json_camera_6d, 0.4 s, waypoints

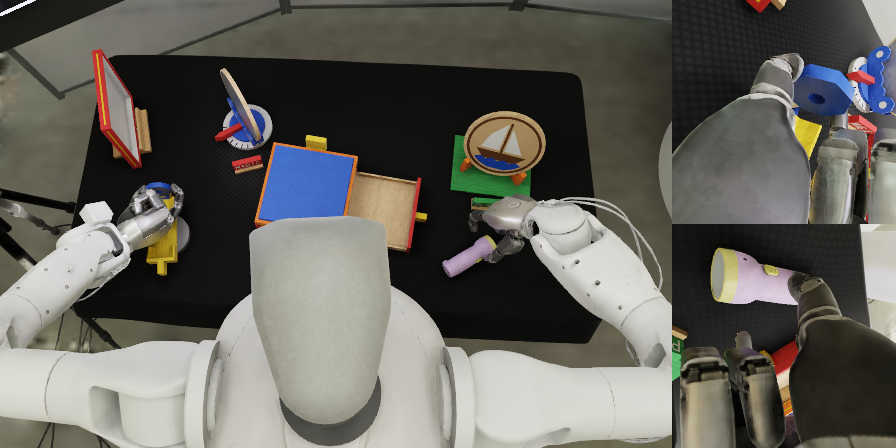R 315 41 1197, -10 50 86, 27 85 -46, 60, tips -50 -62 201, -48 -135 202, -22 -79 98, -2 -81 91, 17 -86 81. L -381 -76 1213, -8 -83 56, 100 -8 2, 48, tips -47 69 197, -47 128 198, -24 80 97, -4 80 92, 15 86 82. Camera 1218, 0 -31 -95
{"right": {"position": [0.315, 0.041, 1.197], "rotation": [0.958, -0.182, 0.222, 0.267, 0.847, -0.459], "gripper": 0.060, "thumb": [-0.050, -0.062, 0.201], "index": [-0.048, -0.135, 0.202], "middle": [-0.022, -0.079, 0.098], "ring": [-0.002, -0.081, 0.091], "little": [0.017, -0.086, 0.081]}, "left": {"position": [-0.381, -0.076, 1.213], "rotation": [-0.029, -0.556, -0.831, 0.996, -0.082, 0.020], "gripper": 0.048, "thumb": [-0.047, 0.069, 0.197], "index": [-0.047, 0.128, 0.198], "middle": [-0.024, 0.080, 0.097], "ring": [-0.004, 0.080, 0.092], "little": [0.015, 0.086, 0.082]}}

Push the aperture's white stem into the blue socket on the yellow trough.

{"right": {"position": [0.315, 0.041, 1.197], "rotation": [0.958, -0.181, 0.222, 0.267, 0.847, -0.459], "gripper": 0.059, "thumb": [-0.050, -0.061, 0.201], "index": [-0.048, -0.135, 0.202], "middle": [-0.022, -0.079, 0.098], "ring": [-0.002, -0.081, 0.091], "little": [0.017, -0.086, 0.081]}, "left": {"position": [-0.381, -0.074, 1.218], "rotation": [-0.030, -0.556, -0.831, 0.996, -0.082, 0.019], "gripper": 0.000, "thumb": [-0.047, 0.069, 0.197], "index": [-0.047, 0.128, 0.198], "middle": [-0.024, 0.080, 0.097], "ring": [-0.004, 0.080, 0.092], "little": [0.015, 0.086, 0.082]}}
